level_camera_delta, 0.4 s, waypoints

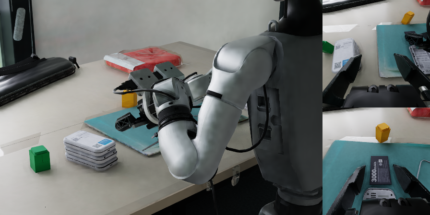R -8 526 1312, -57 58 58, 71 0 71, 64. L -57 479 1133, -54 55 63, 76 0 65, 74. Camera 550, 0 37 93, 100 0 0

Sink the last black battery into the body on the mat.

R502508500499500499499 L500500500500500500501
